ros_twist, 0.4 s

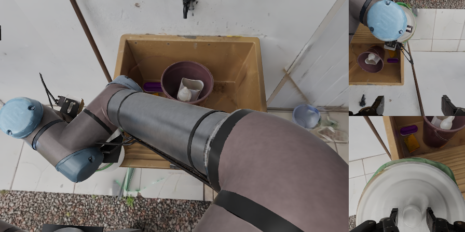R 319 302 492, 16 -4 -99, -25 -97 0, 46. L 370 364 896, 46 -1 -89, 0 100 -1, 87. Camera 107 17 1201, 39 4 -92, 5 -100 -2

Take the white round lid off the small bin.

right_twist: {linear: {x: 0.002, y: 0.002, z: -0.007}, angular: {x: 0.00, y: 0.00, z: 0.00}}
right_gripper: {position: 0.046}
left_twist: {linear: {x: 0.000, y: 0.000, z: 0.000}, angular: {x: 0.00, y: 0.00, z: 0.00}}
left_gripper: {position: 0.087}
